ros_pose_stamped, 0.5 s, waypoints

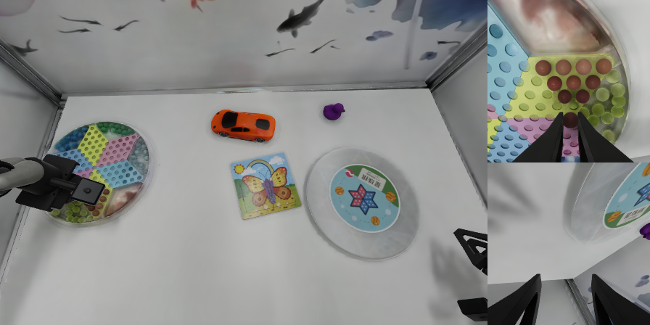R 377 -460 86, 69 7 -72, 39 80 46, 44. L 487 361 53, -1 1 -100, -97 26 1, 12. Camera 350 -4 551, 39 -2 -92, -1 -100 1
right_pose: {position: {x: 0.3770, y: -0.4600, z: 0.0856}, orientation: {x: 0.279, y: 0.883, z: 0.150, w: 0.345}}
right_gripper: {position: 0.0438}
left_pose: {position: {x: 0.4874, y: 0.3608, z: 0.0533}, orientation: {x: 0.610, y: -0.792, z: -0.005, w: 0.002}}
left_gripper: {position: 0.0122}

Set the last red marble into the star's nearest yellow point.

right_pose: {position: {x: 0.3767, y: -0.4598, z: 0.0853}, orientation: {x: 0.279, y: 0.883, z: 0.150, w: 0.345}}
right_gripper: {position: 0.0452}
left_pose: {position: {x: 0.4869, y: 0.3671, z: 0.0501}, orientation: {x: 0.615, y: -0.789, z: 0.001, w: 0.001}}
left_gripper: {position: 0.0090}
